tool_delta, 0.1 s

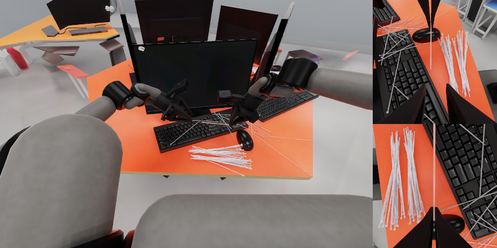R 170 379 373, -35 94 2, 9 1 100, 2. L 8 355 381, 82 56 -9, -11 0 -99, 26. Base. Camera 509, 0 72 70, 100 1 0

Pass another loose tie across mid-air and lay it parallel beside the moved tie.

R524499508500501499498 L506499510499500499501 B500500500
